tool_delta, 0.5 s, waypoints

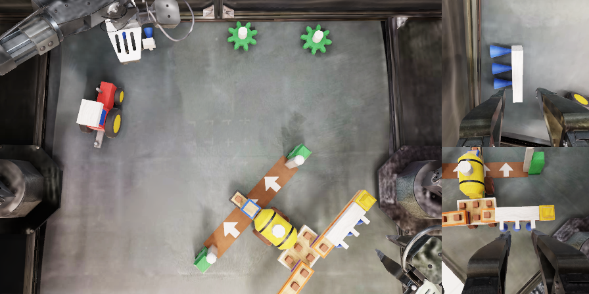R 280 631 -93, -37 86 35, 68 -1 73, 22. L -203 768 339, -2 99 11, 19 11 -98, 38. Camera 861, 0 99 12, 100 1 0

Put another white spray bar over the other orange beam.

R501497495501500499501 L509498511502502502501
